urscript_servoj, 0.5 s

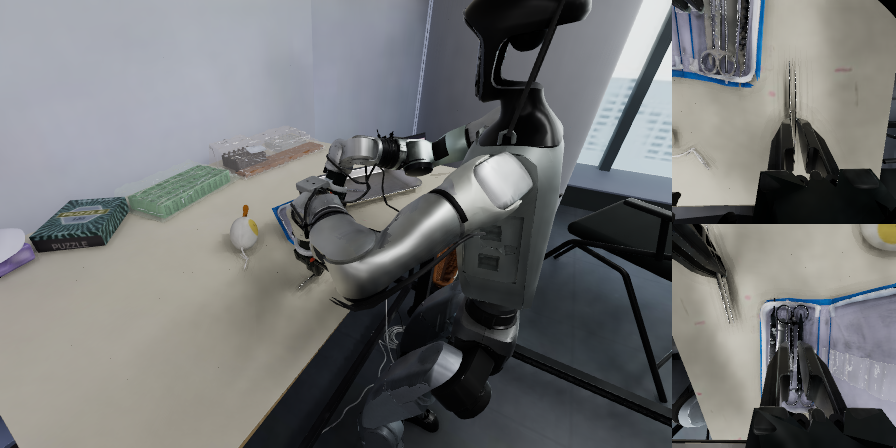R joints -71 -10 39 24 -10 67 67, 330 26 41, 11 41 -91, 96 -29 -2, 10. L joints -52 67 -54 -16 -6 35 -63, 266 139 17, 9 -28 -96, -99 11 -13, 7. Camera -26 552 442, 44 -73 -53, -86 -52 0
servoj([-1.2363, -0.1792, 0.6875, 0.4182, -0.1832, 1.1643, 1.1732]) # right
rq_move(224) # right
servoj([-0.9157, 1.1757, -0.9373, -0.2854, -0.1104, 0.6081, -1.1052]) # left
rq_move(232) # left

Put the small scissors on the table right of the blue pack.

servoj([-1.1955, -0.1459, 0.6781, 0.4871, -0.1870, 1.0894, 1.1159]) # right
rq_move(226) # right
servoj([-0.9629, 1.2116, -0.9074, -0.3375, -0.1378, 0.6563, -1.1628]) # left
rq_move(185) # left
